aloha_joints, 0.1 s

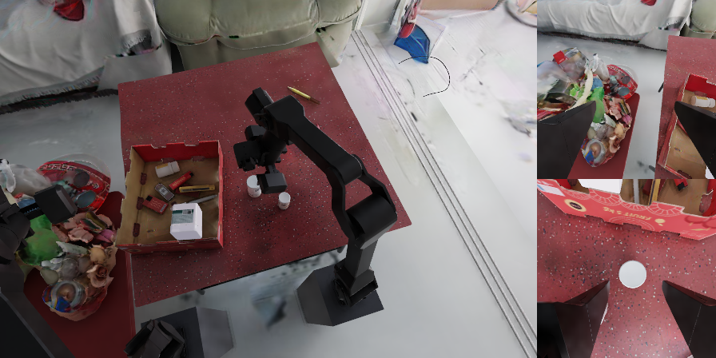R joints 15 105 89 -68 -19 -73, 337 -81 120, 1 33 -94, 100 -2 0, 57. L joints 32 69 76 -48 10 15, 304 384 286, 72 24 -65, 25 -97 -8, 86. Camera -8 -15 802, 42 -12 -90, -28 -96 -1
[0.565, 1.211, 1.330, -0.844, 0.182, 0.266, 1.00, 0.266, 1.838, 1.548, -1.182, -0.324, -1.270, 0.67]

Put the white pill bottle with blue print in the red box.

[0.565, 1.211, 1.330, -0.844, 0.182, 0.266, 1.00, 0.256, 1.842, 1.502, -1.144, -0.330, -1.297, 0.66]
